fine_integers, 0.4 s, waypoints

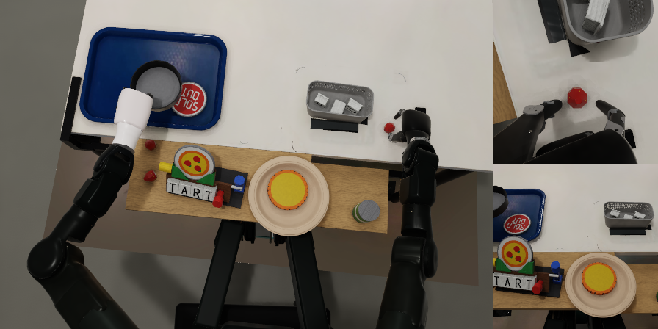R 640 -321 37, 14 23 -96, 97 -25 8, 44, tips 0 95 184, 1 152 181, -8 100 123, -30 101 120, -51 110 120. L 599 362 151, 47 4 -88, 85 -30 44, 1, tips 11 117 181, 11 137 181, 14 106 127, 37 110 123, 59 116 121. Camera 226 54 1233, 22 2 -98, 9 -100 0
64041,-32138,3704,-23770,-18655,-3882,4436,-48,9505,18375,66,15179,18124,-794,10034,12344,-2977,10088,12009,-5129,11000,11997,59876,36224,15075,22645,16843,5998,146,1141,11662,18060,1053,13659,18113,1441,10573,12709,3685,11023,12310,5890,11597,12074

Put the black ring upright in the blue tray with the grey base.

64688,-31800,4012,-23849,-18703,-3827,4979,-45,9583,18354,66,15161,18123,-794,10034,12344,-2974,10089,11999,-5129,11000,11997,61760,40823,9721,21417,18805,6286,0,1139,11643,18070,1051,13643,18107,1441,10573,12709,3682,11023,12303,5889,11597,12070
